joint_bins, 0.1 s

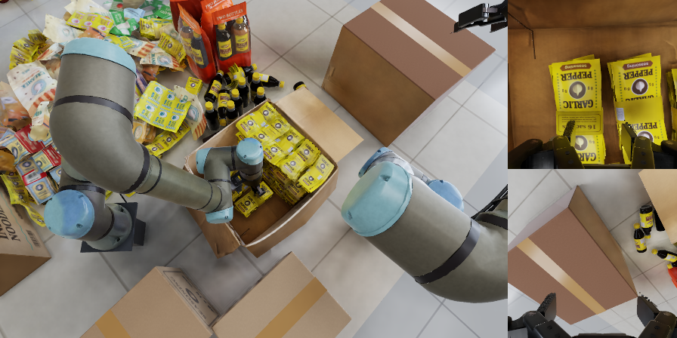R joints 46 -127 111 -96 -69 -41, 379 -537 619, 49 2 -87, -2 100 1, 88. L joints 4 -58 124 -157 -93 -29, 151 9 102, -5 -1 -100, 83 56 -4, 53. Camera -163 5 1120, 36 -1 -93, -3 -100 -1

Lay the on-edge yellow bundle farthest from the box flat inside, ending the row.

128 128 128 128 128 128 255 127 124 129 130 129 127 151
